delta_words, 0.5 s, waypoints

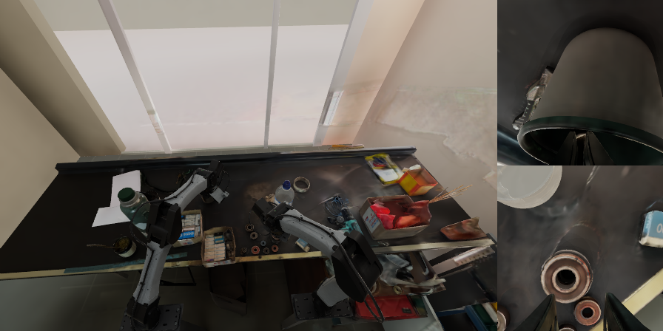R 131 802 359, 22 93 29, 81 -1 -59, 31. L -223 839 598, -28 87 40, -53 21 -82, 7. Camera 907, 0 74 68, 100 0 0

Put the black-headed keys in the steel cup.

R left 21 up 3 near 5 tipnear 1 cw 2 tipleft 2 open 26 L up 1 tipaway 0 open 14
